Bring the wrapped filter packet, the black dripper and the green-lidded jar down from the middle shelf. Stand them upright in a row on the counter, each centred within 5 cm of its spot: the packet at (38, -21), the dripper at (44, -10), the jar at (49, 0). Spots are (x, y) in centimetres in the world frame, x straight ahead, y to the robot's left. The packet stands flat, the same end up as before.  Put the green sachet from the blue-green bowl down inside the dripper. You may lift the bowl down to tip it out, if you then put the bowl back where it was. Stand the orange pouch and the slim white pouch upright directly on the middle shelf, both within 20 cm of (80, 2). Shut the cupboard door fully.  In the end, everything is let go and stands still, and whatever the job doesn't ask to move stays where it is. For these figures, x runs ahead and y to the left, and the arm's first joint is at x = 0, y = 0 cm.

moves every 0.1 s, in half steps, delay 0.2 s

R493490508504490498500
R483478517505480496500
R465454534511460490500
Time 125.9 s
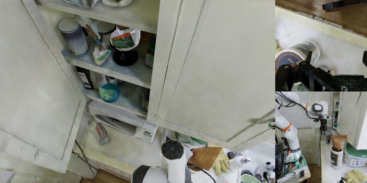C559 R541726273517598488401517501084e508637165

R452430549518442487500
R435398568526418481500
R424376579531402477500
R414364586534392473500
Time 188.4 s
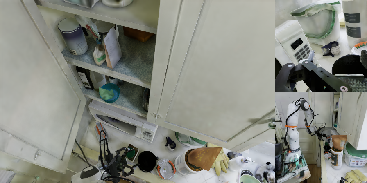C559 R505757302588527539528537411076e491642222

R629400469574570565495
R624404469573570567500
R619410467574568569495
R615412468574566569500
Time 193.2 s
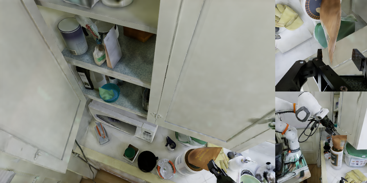C559 R587707283513574566427462557053e521653139

R480568527529516502500
R479568530528514503500
R480556527524510504500
R477542526520508504500
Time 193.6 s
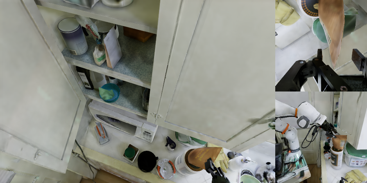C559 R587714286518565573430457556053e521651141

R480522523515504504500
R482510517511502504500
R482502513507502506460
R483498510507500506460
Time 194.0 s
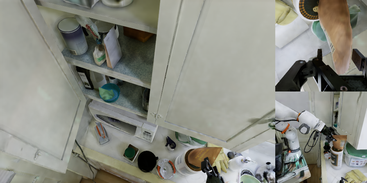C559 R586720288522560577431453556053e524649146

R483498510507500506460
R483496510507500506460
R482498508507500506469
R485500505504500505478
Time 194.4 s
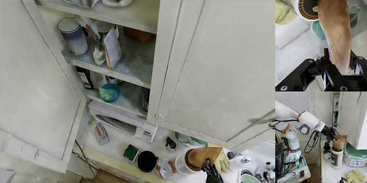C559 R586720289522559577432452556027e525648147

R489500501503500503487
R493500499501498502494
R489482501500498500494
R486464504500498500494
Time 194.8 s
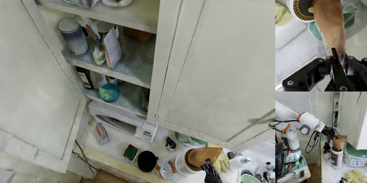C559 R585720290521558579433450555006e526649146

R485452507
R490442507
R501450502
R510462498
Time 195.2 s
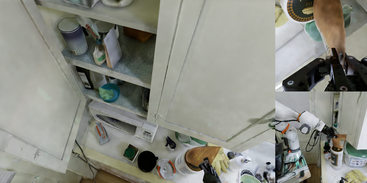C559 R582719291520558579433449554006e526649145

R514474496
R515480495
R515482495
R514482496
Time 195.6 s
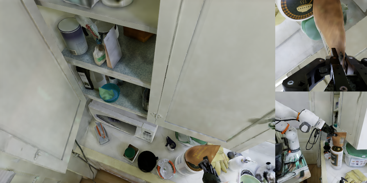C559 R581715292519557580433448553005e524650144

R508488498
R504494500
hold
hold
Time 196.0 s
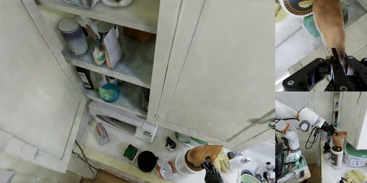C559 R583712291521558579433450554005e522650143

hold
R490484498
R480466496
R459426488
R443392482
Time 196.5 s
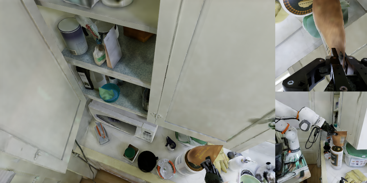C559 R582712291521558579433450555005e521650143

R425360475
R414340472
R401336477
R394340485
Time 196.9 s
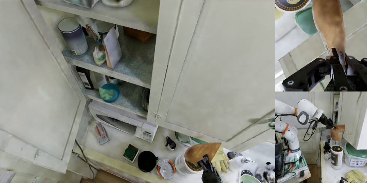C559 R574696290521559578433451555005e513654136

R384352503
R380364518
R374374537499502503496
R369382550
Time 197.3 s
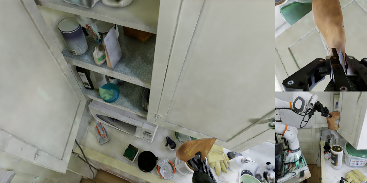C559 R557671288522557579432450554005e505661129

R366384562
R367386570497502503496
R370386576
R372386580
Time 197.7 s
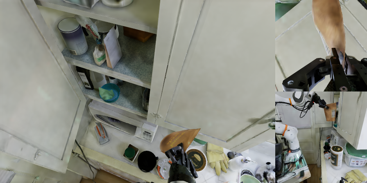C559 R536652291523556579433450555005e501659131

R373384583495502504496
R376382584495502504496
R379380585495502504496
R382378588495504504496
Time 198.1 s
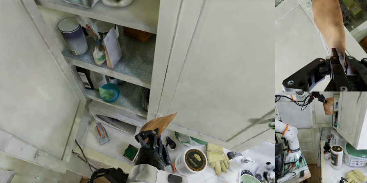C559 R516637298523556580433450555005e498653138

R385380593495504504496
R387380599497506503496
R412396629496510502496
R439412658496514502496
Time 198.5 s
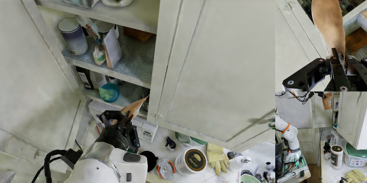C559 R491617306523557579434450555005e494644154

R492446691498518501496
R531472713499520503496
R564490709500516504496
R576498692499512507496
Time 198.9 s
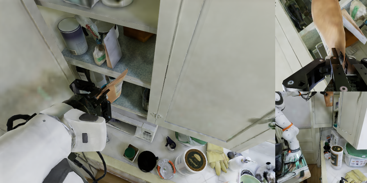C559 R477607322529557577436451560005e491637176

R581500670501506506496
R579502651501502506496
R576504639
R573508634
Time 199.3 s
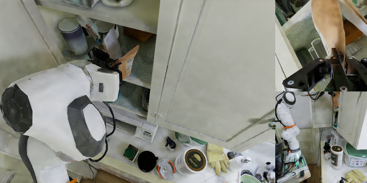C559 R486609347533558575441451564005e497635201

R560518615
R546530598
R528536569
R515536546
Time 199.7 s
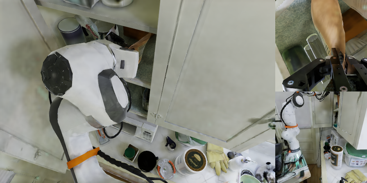C559 R495610362533558574442450564005e504638216

R505522531
R504514522
R506512522
R507512521
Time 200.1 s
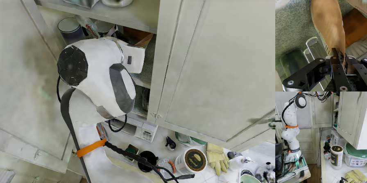C559 R497614367531560574443450565005e505639220

R509512520
R509512520
R511510519
R513508514
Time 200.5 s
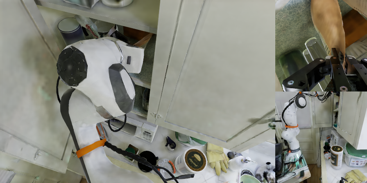C559 R496614367531559574442450564005e505639220

R513504509
R509504505
R505502502
hold
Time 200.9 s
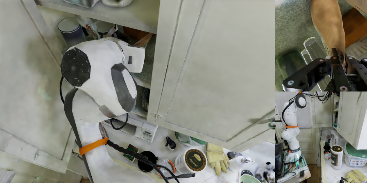C559 R497615369531558575442449563005e506639221

hold
hold
hold
R500502500499500498534
R499502498499500498534
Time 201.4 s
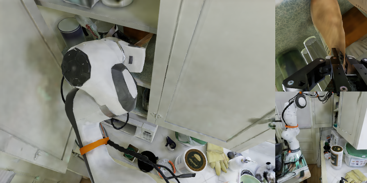C559 R498615370532558575442449563005e506639221

R497502499500500500531
R497502499498500501522
R497500497498500501513
R497500497
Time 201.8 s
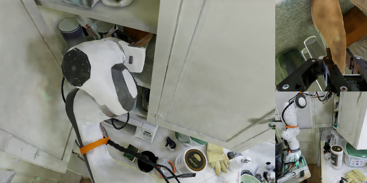C559 R498615370532558575441450564025e506639221

R497500497
R497500497
R497500497
hold
hold
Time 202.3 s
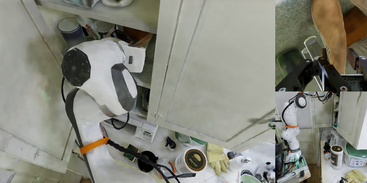C559 R498615370532558575441450564038e506639221

hold
hold
R493490485
R486482469
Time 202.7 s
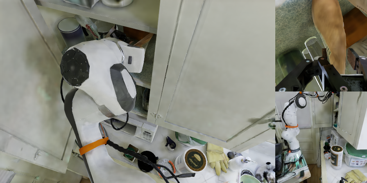C559 R498615369532558575442450564038e506639221

R471466434
R460454400
R443474368
R438502348
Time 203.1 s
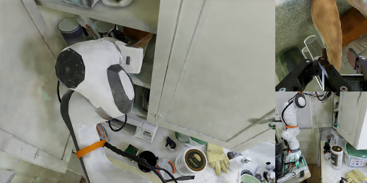C559 R496612366532558575442449564038e504638218

R444556352497500493500
R456598362496500491500
R471648399496490486500
R483682431495482485500
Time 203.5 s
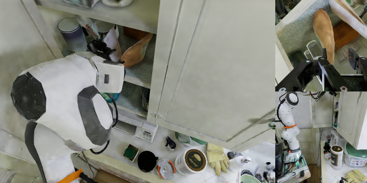C559 R484607350528559576441448562038e499635204

R496706462492476484500
R501718479492470484500
R501718488491466485500
R498716490491464485500
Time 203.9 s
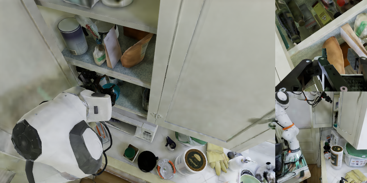C559 R474631339525559576431456557038e493635183

R493710490491464485500
R491704491492464484500
R494694511493466485500
R499686536495466485500
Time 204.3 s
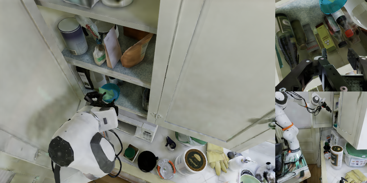C559 R471659341518562576420464548038e494636179

R507656576497472488500
R513630609496478491500
R518596620497486495506
R516568620500490500506
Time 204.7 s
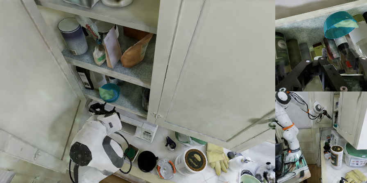C559 R468688346509565576409474533038e496635187

R511540599502494504505
R508524578503496505500
R505510548503498505500
R504502527
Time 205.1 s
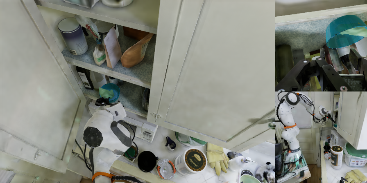C559 R470700359508566575407478529045e500635204

R505498511
R508496503
R512498501
R513500500
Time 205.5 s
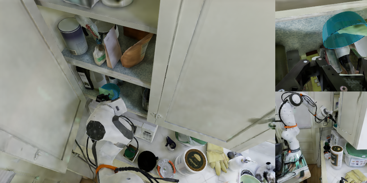C559 R469701365505566575406477527045e503636211

R513500500
R508500498
hold
R500502496
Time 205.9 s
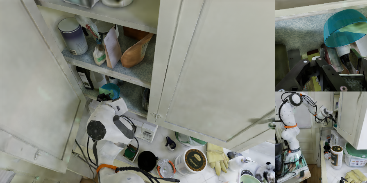C559 R470701366506566575407476528045e503636211

R498504496
R500504496
R500504496
R502502495
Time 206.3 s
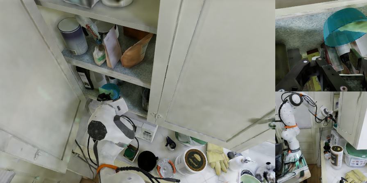C559 R470700366505565576407476528045e503636211

R503500497
hold
R502498499
hold
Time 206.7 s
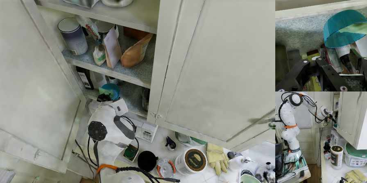C559 R470701366505565576407476527045e503636211

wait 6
R503514512
R506528526
R509548544
R509566562
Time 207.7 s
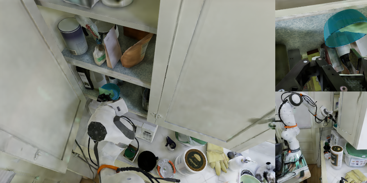C559 R470701365506565576407476527045e503636211

R509570566
R506568570
R500556562498498505500
R494544554501498506500
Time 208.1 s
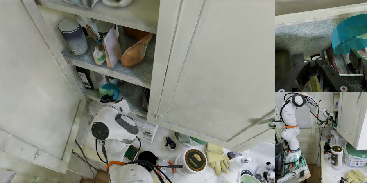C559 R474710369508565576407478529045e506638217

R486526542
R485512534
R484504527502496504460
R485500525501496502460
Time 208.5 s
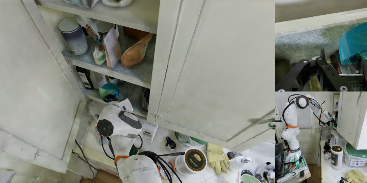C559 R476716374508565575407477529045e510641224

R486502522501498502460
R488504521501498502468
R491508518499498503478
R495508513498498501487
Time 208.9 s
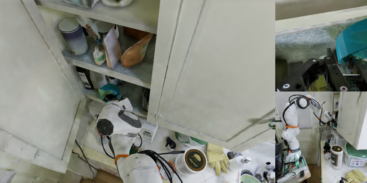C559 R475716375507565576407476528022e510641225

R498494505498500501494
R498482496497500499494
R499474489499500498494
R500466487
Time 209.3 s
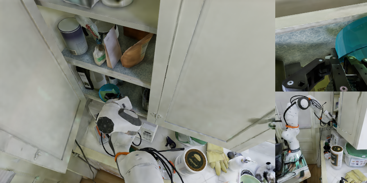C559 R474716377505565576407475528006e510642227

R500468485
R501472484
R501478482
R501482482
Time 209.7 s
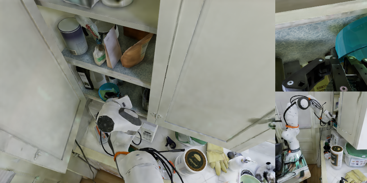C559 R474714378505564576407475528006e510642227

R501484482
R501484482
R503486483
R506492484
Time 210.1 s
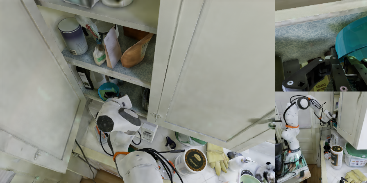C559 R473713378505564576407474527006e510642226

R508500485
R508504490
R506506495
R504504500
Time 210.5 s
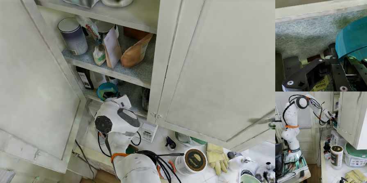C559 R473711376506564576407476528006e509641224

hold
hold
R497498503
R497498503
